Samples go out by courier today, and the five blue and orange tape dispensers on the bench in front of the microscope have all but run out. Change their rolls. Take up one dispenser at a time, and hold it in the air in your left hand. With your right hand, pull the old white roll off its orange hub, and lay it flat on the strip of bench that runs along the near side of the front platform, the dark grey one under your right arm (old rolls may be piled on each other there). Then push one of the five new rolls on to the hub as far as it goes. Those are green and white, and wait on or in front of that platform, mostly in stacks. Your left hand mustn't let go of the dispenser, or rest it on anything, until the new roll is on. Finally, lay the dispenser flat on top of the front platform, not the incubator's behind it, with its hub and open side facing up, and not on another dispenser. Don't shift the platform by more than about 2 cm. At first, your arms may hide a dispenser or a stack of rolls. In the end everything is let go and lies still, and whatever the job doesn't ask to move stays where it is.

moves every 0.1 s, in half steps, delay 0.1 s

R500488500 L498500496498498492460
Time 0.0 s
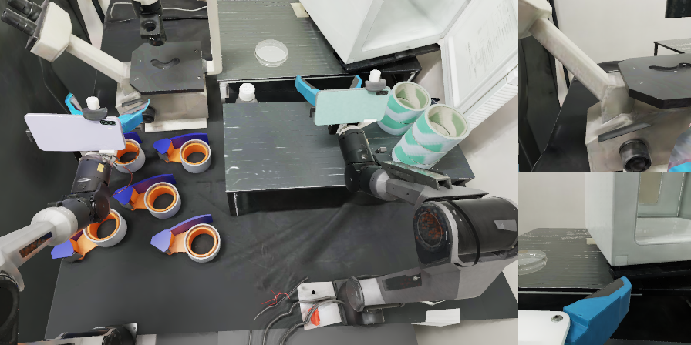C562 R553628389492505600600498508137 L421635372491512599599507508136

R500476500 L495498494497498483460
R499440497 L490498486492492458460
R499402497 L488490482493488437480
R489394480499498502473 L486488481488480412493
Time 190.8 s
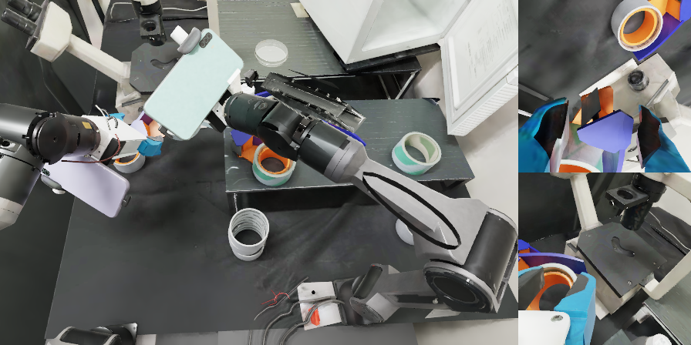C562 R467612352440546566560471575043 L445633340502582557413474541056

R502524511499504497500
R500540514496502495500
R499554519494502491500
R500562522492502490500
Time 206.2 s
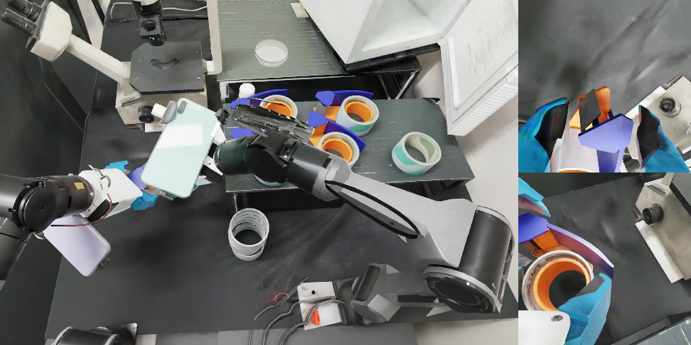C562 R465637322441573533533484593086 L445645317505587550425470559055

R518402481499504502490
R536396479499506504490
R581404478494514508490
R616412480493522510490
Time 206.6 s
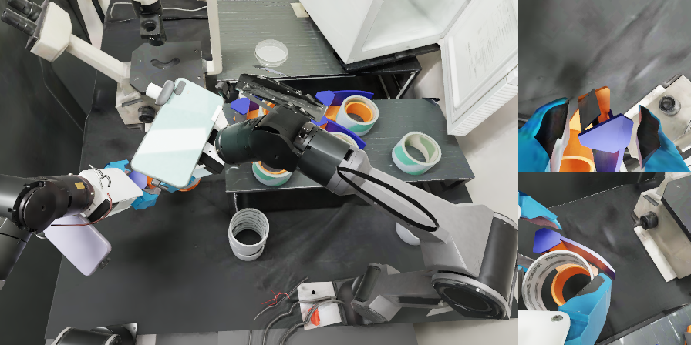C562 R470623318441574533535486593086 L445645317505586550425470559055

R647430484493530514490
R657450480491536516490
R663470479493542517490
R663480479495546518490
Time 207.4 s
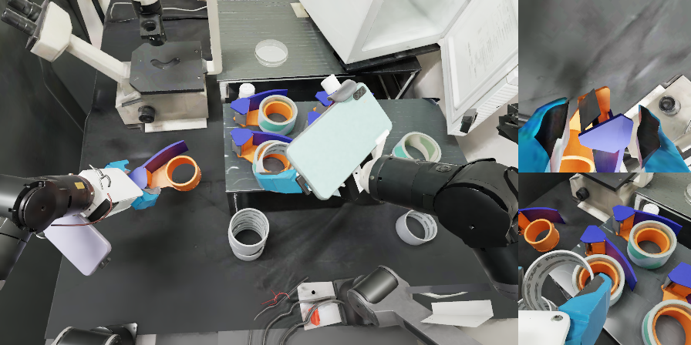C562 R523611312452564560578499563086 L445645317505586550425470559055

R658506485518576517490
R666508488521580512490
R656520486520580506490
R646524482518580505490
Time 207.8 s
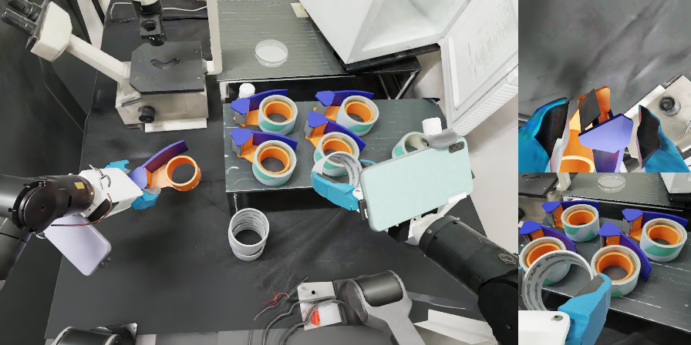C562 R549613309479553582597501525086 L445645317505586550425470559055

R648532483512582501490
R645538481508582498490
R638546476499580497490
R636552472494578498490
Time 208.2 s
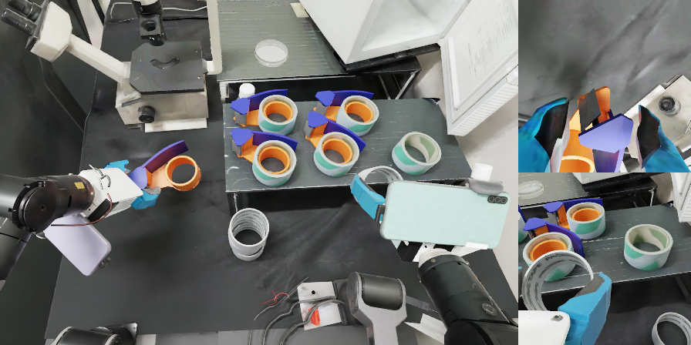C562 R572620306519550585598501478086 L445645317505586550425470559055

R632556467487576501490
R633560463482574502490
R638562466479572510490
R640566473477568516490
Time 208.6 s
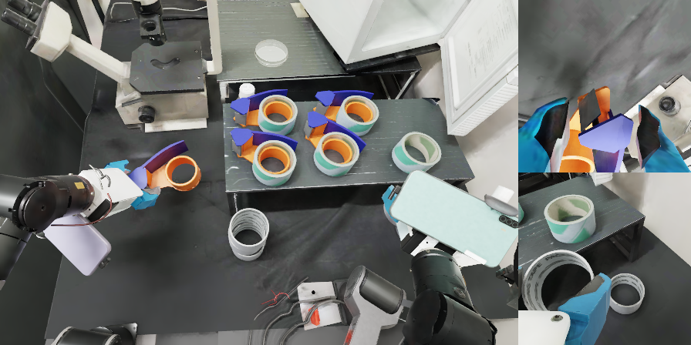C562 R593632300549560563579499439086 L445645317505586550425470559055

R633568497479554520490
R626570519482542522490
R596578530490524515490
R571584532496514509490
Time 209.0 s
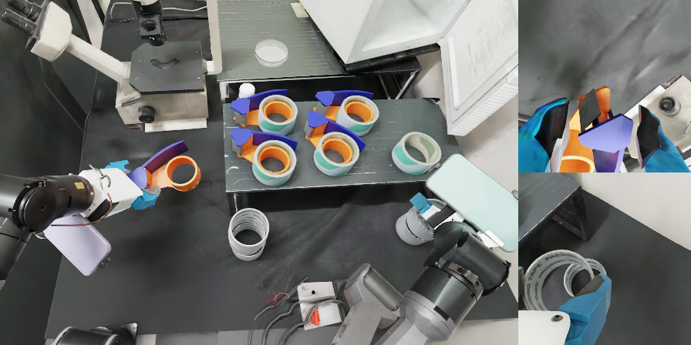C562 R611645300552575540561500421086 L445645317505586550425470559055

R539574522502506501490
R521560515
R513538509505502496490
R512524508
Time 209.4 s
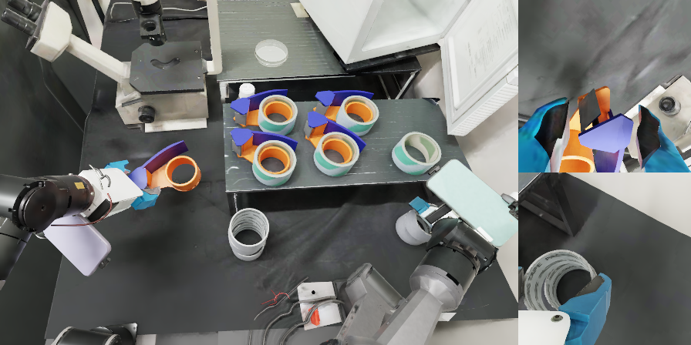C562 R615658302551577538560500420086 L445645317505586550425470559055

R512510508
R510502507
R507500505
R505500503
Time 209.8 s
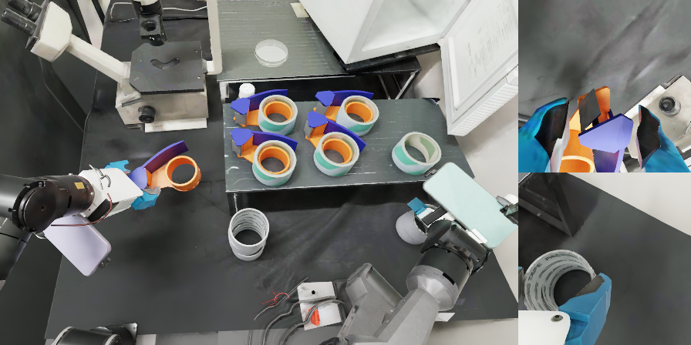C562 R616659303552576539560500420086 L445645317505586550425470559055

R504502501
R503502502
R503502502501500498521
R503502499498500499521
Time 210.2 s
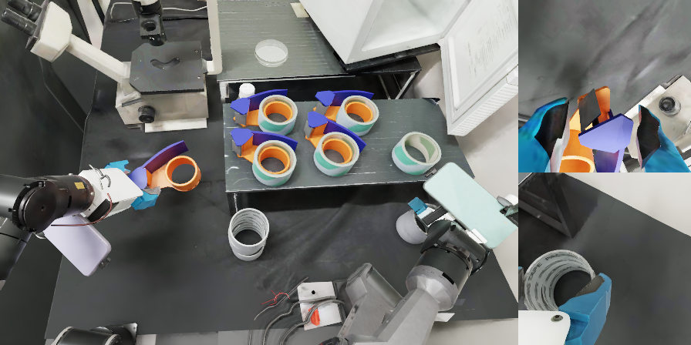C562 R616659303553575539559500419090 L445645317505586550425470559055

R500502500500500500516
hold
hold
hold
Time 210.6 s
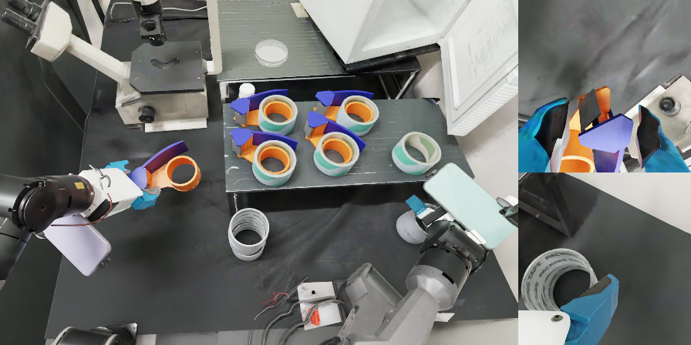C562 R616659303553576539559501419106 L445645317505586550425470559055

R502496501
hold
hold
hold
hold
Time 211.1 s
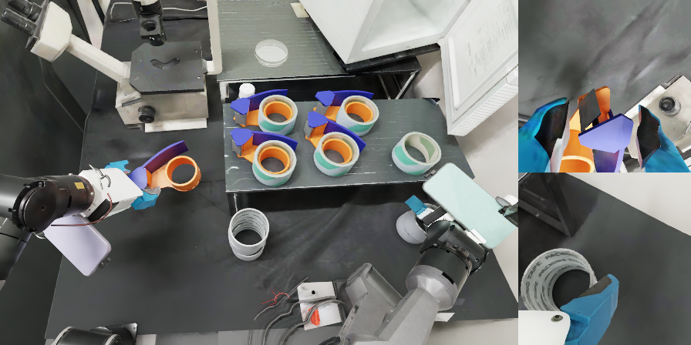C562 R616659303553576539559500420106 L445645317505586550425470559055

hold
R500486500
R500474500
R498440496498500499500
R496416492497498498500
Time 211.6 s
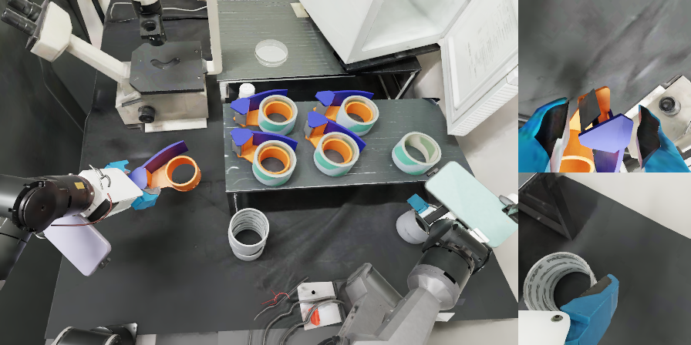C562 R617656303553575539559500419106 L445645317505586550425470559055

R483400479494492488508
R474394467493484478508
R455394488501480481500
R441396515508476488500
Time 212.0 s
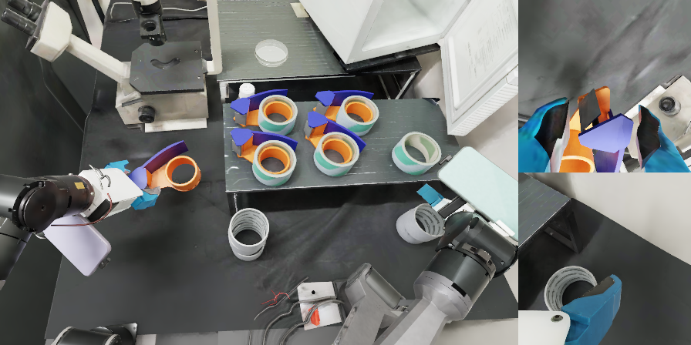C562 R614637301557570543564495423113 L445645317505586550425470559055

R428408559512468501500
R424422586509462508500
R431444593502462508500
R440462590494464508500
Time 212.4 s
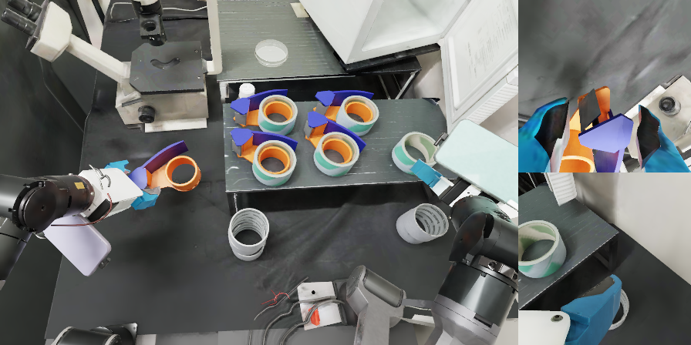C562 R601621315545566560580501440113 L445645317505586550425470559055

R460480565492476504500
R475490543493484503500
R486500520493492503500
R497502505
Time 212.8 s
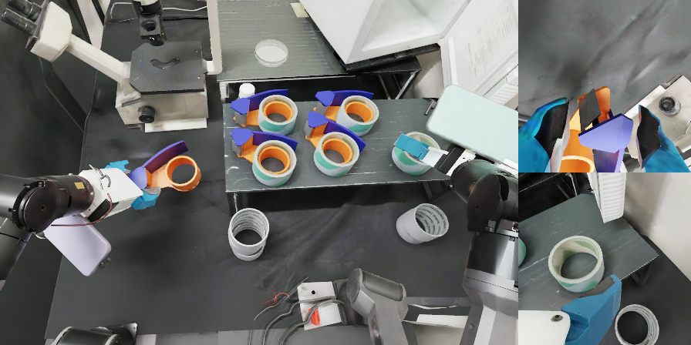C562 R596618325536568564586501450113 L445645317505586550425470559055

R497504498
R498504496
R498506496
R498506496
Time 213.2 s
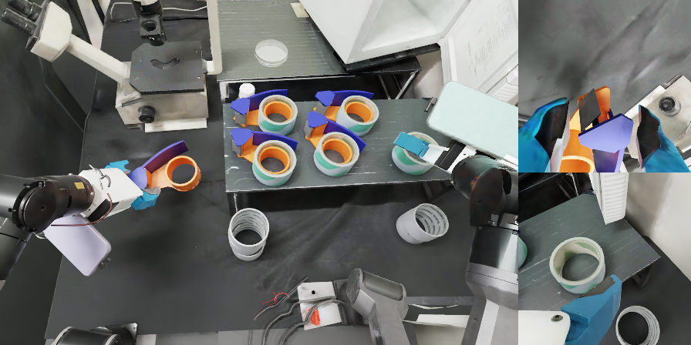C562 R596618325536569563587501450113 L445645317505586550425470559055

R499504497
hold
hold
hold
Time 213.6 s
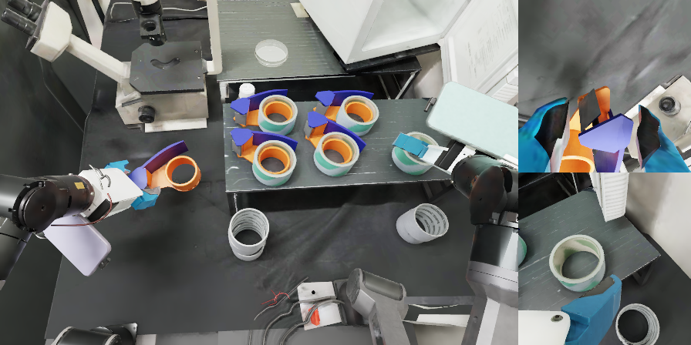C562 R595618324535570562587501450113 L445645317505586550425470559055

hold
R504508508
R509518516
R521540534
R531558553
R535560558
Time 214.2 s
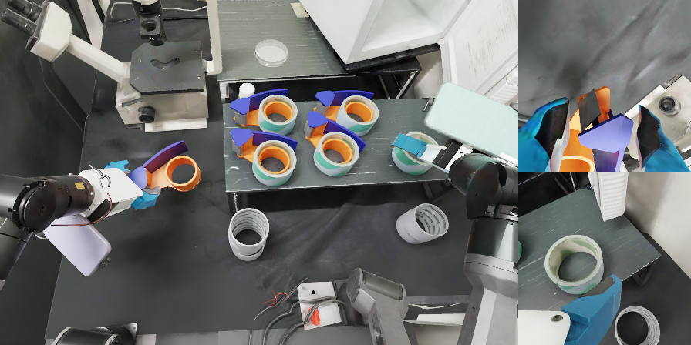C562 R598624328535571561587500450113 L445645317505586550425470559055

R532556556
R525538544
R519528535
R512514521
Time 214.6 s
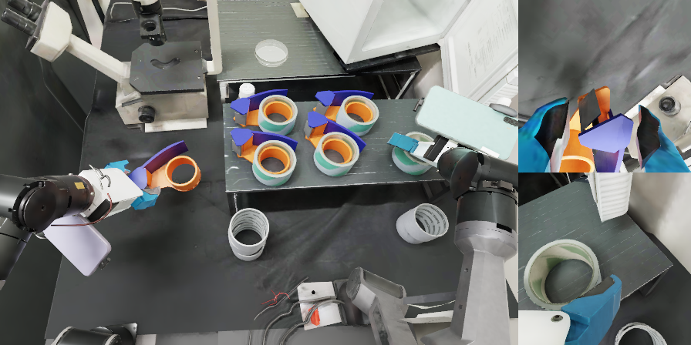C562 R602633336535572560587500450113 L445645317505586550425470559055

R508504510
R505502503
hold
hold
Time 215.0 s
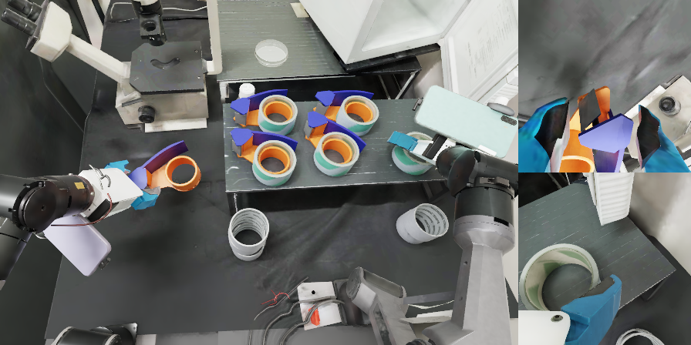C562 R603634337535572561587500450113 L445645317505586550425470559055

hold
R502500501501500498460
R502498501501500498460
R500498500501500498463
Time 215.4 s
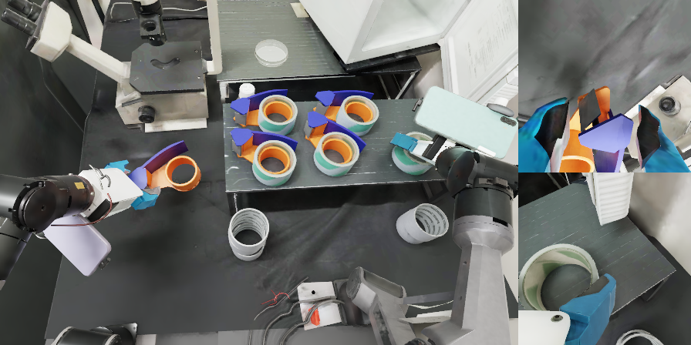C562 R603634337535571561587500450095 L445645317505586550425470559055

R499498502501500498467
R499500502500500500467
R500498500500500500467
R500486500
